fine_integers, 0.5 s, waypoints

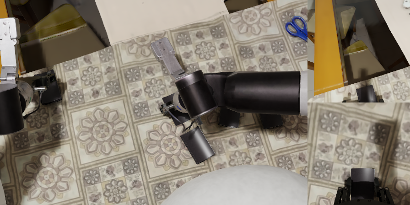R 424 -72 15, 26 5 -97, 20 -98 1, 46. L 541 251 99, 56 -8 -82, -14 -99 0, 69. Camera 110 61 1080, 30 -7 -95, -23 -97 0
42396,-7215,1458,-30785,-3160,-4096,4626,54077,25051,9899,29560,-2108,9214,6893

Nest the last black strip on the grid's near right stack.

37910,-8145,4681,-30689,-3376,-4176,3580,54102,25073,9909,29535,-2144,9188,6878
